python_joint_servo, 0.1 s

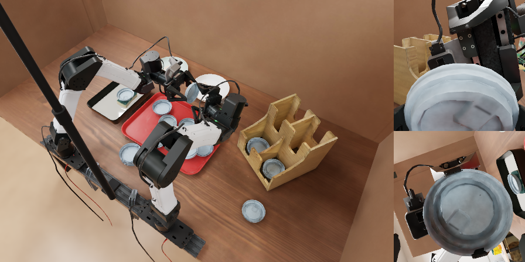R joints -5 91 53 13 -74 84, 377 -124 250, 34 93 -12, -35 1 -94, 95. L joints -23 122 72 55 69 -7, 395 -86 236, -4 -100 4, -100 4 4, 79. Camera -165 -501 965, 48 33 -81, 57 -82 0
right.servo_j([-0.094, 1.596, 0.918, 0.222, -1.293, 1.469])
right.gripper.move(0.095)
left.servo_j([-0.410, 2.126, 1.255, 0.963, 1.209, -0.126])
left.gripper.move(0.079)

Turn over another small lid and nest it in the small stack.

right.servo_j([-0.025, 1.596, 0.912, 0.209, -1.251, 1.476])
left.gripper.move(0.075)
